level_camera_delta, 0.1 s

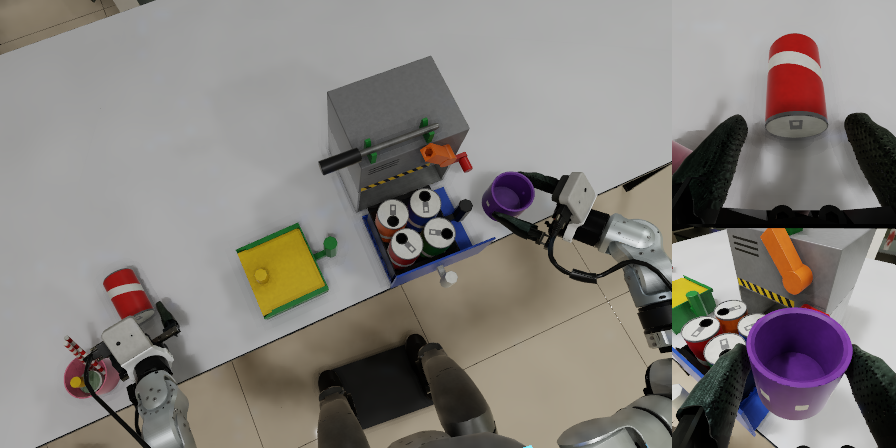R 264 703 259, -81 31 49, 52 0 85, 64. L -325 821 82, -50 56 66, 83 8 55, 70. Camera 869, 0 96 29, 100 0 0

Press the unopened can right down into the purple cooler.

R500500500500500500459 L493512508499500500501
